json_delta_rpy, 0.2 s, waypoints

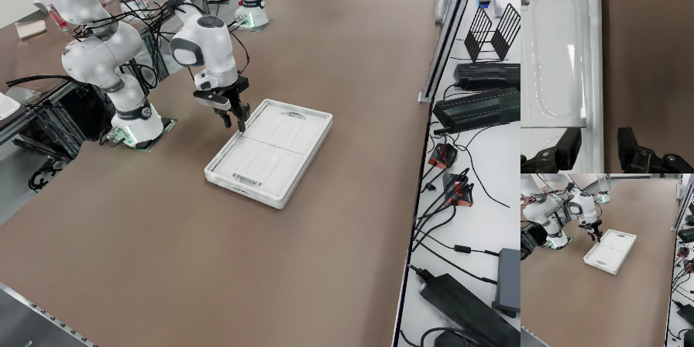R 386 71 76, 0 0 -100, -100 7 0, 38. Camera 880 -605 744, -35 56 -75, 90 41 -12

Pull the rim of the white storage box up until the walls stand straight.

{"arm": {"position": {"x": 3.6, "y": 5.4, "z": -24.3}, "rotation": {"roll": 0.0, "pitch": -0.1, "yaw": 0.0}, "grip": 0.56}}
